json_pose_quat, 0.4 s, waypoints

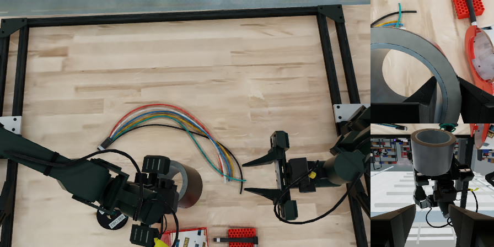R -123 -148 168, 0 100 -1, -100 0 -1, 47. L -166 25 106, -6 -57 -82, -98 18 -5, 17. Camera -234 -5 953, 29 -1 -96, -4 -100 0
{"right": {"position": [-0.123, -0.148, 0.168], "rotation": [0.499, -0.504, 0.502, 0.496], "gripper": 0.047}, "left": {"position": [-0.166, 0.025, 0.106], "rotation": [0.216, 0.602, -0.738, 0.213], "gripper": 0.017}}

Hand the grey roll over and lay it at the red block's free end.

{"right": {"rotation": [0.499, -0.503, 0.502, 0.496], "gripper": 0.046}, "left": {"position": [-0.186, -0.014, 0.138], "rotation": [0.377, 0.560, -0.636, 0.373], "gripper": 0.000}}
